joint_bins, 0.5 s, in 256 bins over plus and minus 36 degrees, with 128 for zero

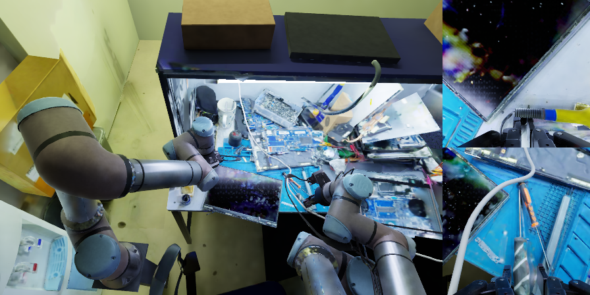R joints 66 -123 157 -133 -79 127, 285 -314 65, 21 12 -97, 51 -86 0, 35. L joints 42 -72 122 -139 -90 -79, 427 120 15, 1 -1 -100, -53 85 -1, 10. Camera -85 32 992, 54 3 -84, 8 -100 2

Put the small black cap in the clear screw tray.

128 128 128 128 128 128 101 129 107 122 155 131 129 0
